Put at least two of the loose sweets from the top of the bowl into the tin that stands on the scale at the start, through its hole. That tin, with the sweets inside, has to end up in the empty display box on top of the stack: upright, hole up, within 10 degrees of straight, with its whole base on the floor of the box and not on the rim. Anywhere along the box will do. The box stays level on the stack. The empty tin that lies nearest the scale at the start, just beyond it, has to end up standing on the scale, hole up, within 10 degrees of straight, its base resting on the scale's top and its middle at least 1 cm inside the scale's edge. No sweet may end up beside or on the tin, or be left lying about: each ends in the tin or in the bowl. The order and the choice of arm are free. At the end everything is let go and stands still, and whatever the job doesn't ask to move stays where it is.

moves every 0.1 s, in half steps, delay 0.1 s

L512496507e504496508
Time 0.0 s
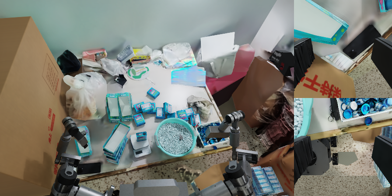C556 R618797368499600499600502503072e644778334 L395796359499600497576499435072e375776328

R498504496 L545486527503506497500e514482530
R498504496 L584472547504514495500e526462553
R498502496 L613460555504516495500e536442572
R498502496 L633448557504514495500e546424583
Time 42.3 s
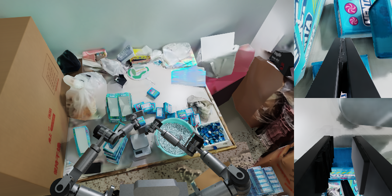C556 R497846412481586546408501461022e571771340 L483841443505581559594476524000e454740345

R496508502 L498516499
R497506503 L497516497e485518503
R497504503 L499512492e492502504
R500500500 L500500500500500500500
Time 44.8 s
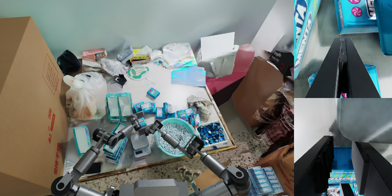C556 R497848411481586546408500461021e571773338 L484844442505581558594476525000e452745345

R496500507 L502504491
R498500506 L501502496
R498500506 L503500497
R498500506 L502500494
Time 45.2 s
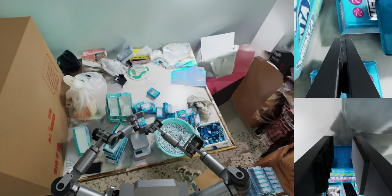C556 R497848413481587546408501460021e570771338 L483844442505581558594476525000e452744345

R497498503 L502500494
R497500503 L502500494
R498500506 L502502494
R496498505 L504500495
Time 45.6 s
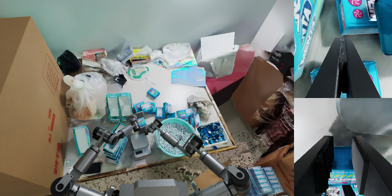C556 R496848413481587545408501460021e569771338 L483844442504581559594476525000e453742345

L504502495
R499496502 L502496494
R500492500 L504492493
R500494500 L504494495e495488506
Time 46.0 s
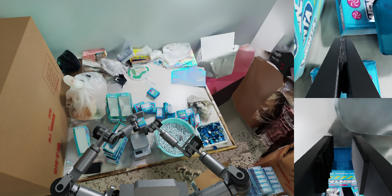C556 R497848412481588545408501461021e568770337 L483842441504581559594476525000e453740346

L503500497e492498506
L501502496
hold
hold
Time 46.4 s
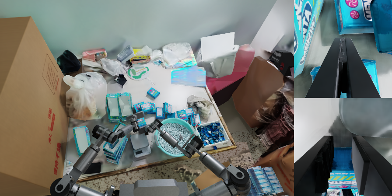C556 R497848412482588545408501460021e568771337 L484842441505581559594476525000e453738346

L501504498
L501504498
L501504496
L503502497
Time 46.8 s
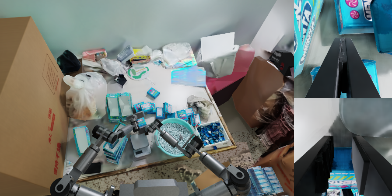C556 R497848412482587545408501460021e568771337 L483842441505581559594476525000e453739346

hold
L501504496
L501502496
hold
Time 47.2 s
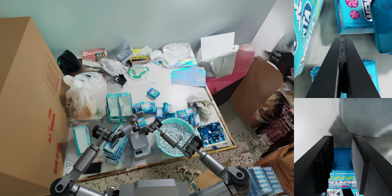C556 R497848412482587545408501460021e568771337 L483842441505581559594476525000e453739346

hold
L501504498
L501504498
L503504497
